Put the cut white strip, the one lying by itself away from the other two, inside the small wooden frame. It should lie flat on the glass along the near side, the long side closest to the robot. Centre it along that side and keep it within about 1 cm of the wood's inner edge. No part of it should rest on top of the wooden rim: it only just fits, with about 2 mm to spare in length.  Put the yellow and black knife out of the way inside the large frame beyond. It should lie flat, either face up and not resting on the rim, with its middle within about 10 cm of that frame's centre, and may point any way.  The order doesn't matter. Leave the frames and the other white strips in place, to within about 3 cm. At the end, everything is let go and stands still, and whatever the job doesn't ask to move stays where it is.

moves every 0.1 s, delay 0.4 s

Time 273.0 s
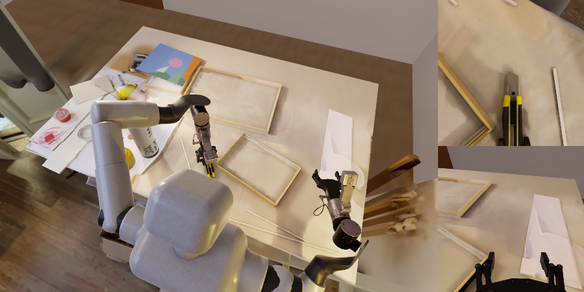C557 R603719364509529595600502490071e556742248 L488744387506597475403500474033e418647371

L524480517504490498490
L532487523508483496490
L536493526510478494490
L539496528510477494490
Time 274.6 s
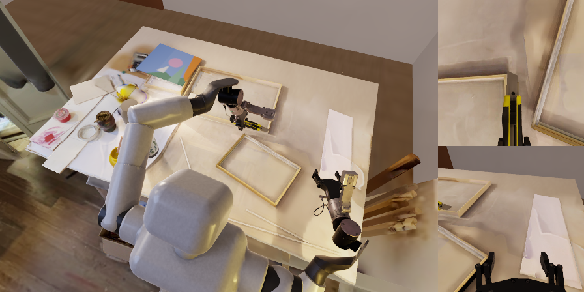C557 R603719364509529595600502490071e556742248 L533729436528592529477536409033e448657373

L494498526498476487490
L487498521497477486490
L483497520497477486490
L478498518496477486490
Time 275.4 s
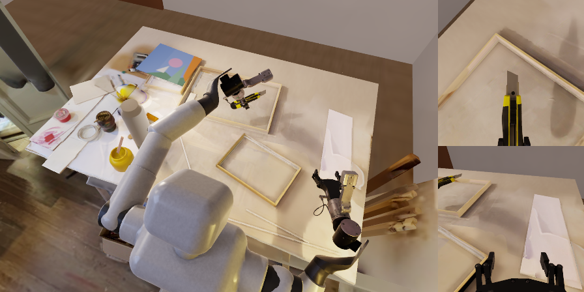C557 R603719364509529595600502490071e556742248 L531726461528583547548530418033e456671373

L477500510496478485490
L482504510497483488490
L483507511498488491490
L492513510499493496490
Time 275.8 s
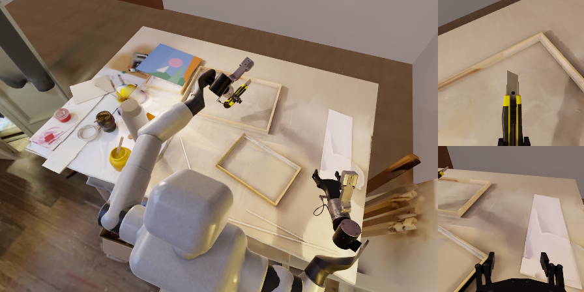C557 R603719364509529595600502490071e556742248 L519725467528580554577515438033e446679376

L498518508
L503519503
L502517501
L501516502
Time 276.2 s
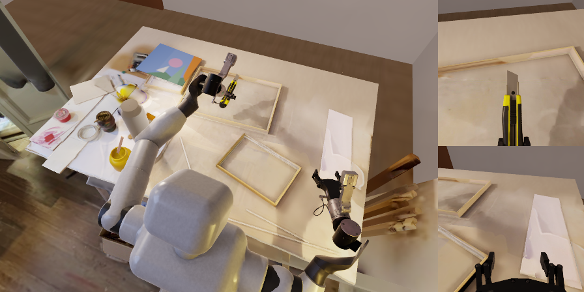C557 R603719364509529595600502490071e556742248 L511728472527577557590500457033e442687376

L502515502
L502515503
L501515502
L500515501
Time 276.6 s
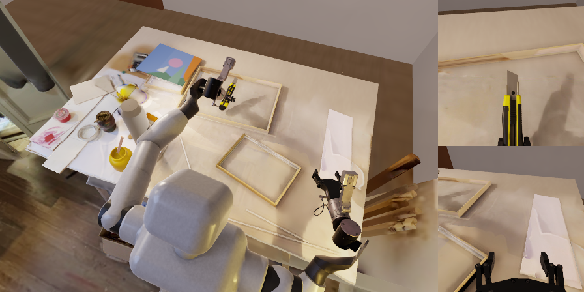C557 R603719364509529595600502490071e556742248 L512735473527578557590500457033e443688375

L499515500
L499512499
L499508498
L499506498
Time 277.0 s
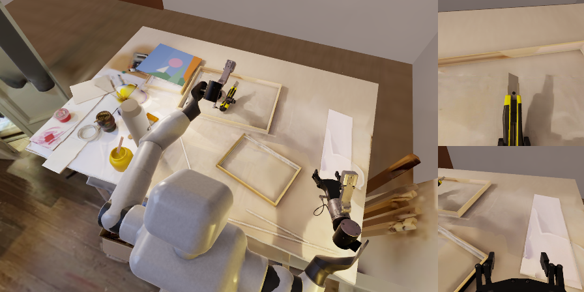C557 R603719364509529595600502490071e556742248 L513739475528577558590500457033e445689375

L499506498
L498506498
L498506498
L499506498
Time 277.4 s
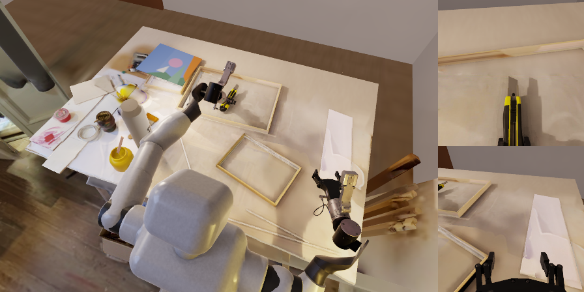C557 R603719364509529595600502490071e556742248 L513740475527577558590500457033e446689375

L499506498
L498506498499500501509
L498506498
L499505498
L499503499
L499503499
L499503499
L499503499
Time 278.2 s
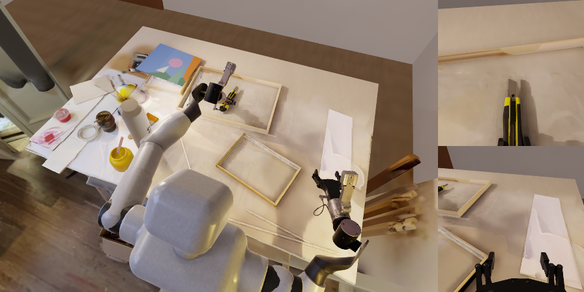C557 R603719364509529595600502490071e556742248 L513741475527577558590500457033e446689375

L499503499
L499503499
L499503499
L499503499
L499503499
L499503499
L499503499499500500522
L499503499499500500522
L500500500500500500515
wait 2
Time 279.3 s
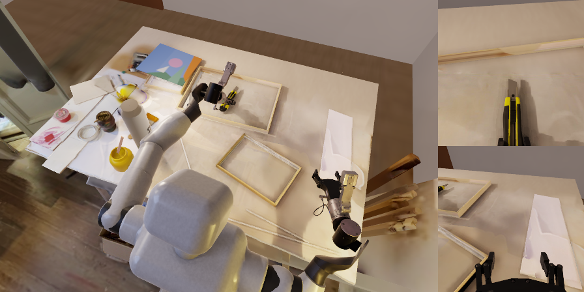C557 R603719364509529595600502490071e556742248 L512742474527578557590500457039e446689375

hold
hold
L502494500
L501488500
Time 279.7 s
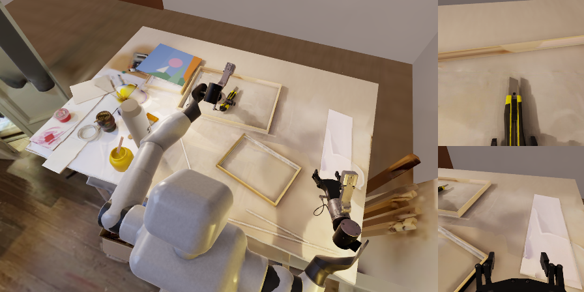C557 R603719364509529595600502490071e556742248 L512742474527578557590500457054e446689375

L501479501
L501473501
L504472497501505503500
L508474492502511506500
L510482490503517511500
L509490490503521515500
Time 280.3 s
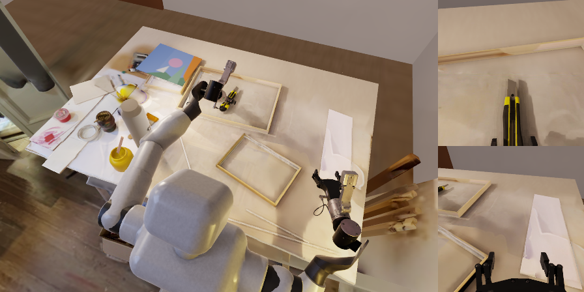C557 R603719364509529595600502490071e556742248 L512736474526578556590501457054e446687375

L508494488503522516500
L508494486504522516500
L504495480504523516500
L502494475503523516500
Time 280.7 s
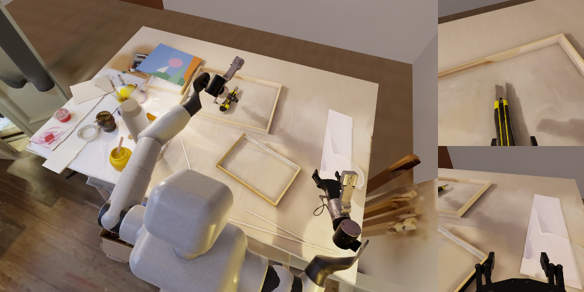C557 R603719364509529595600502490071e556742248 L516730470528580552580511440054e445681376

L495494471498523515500
L492494467494523514500
L485493463493523513500
L481493459492523513500
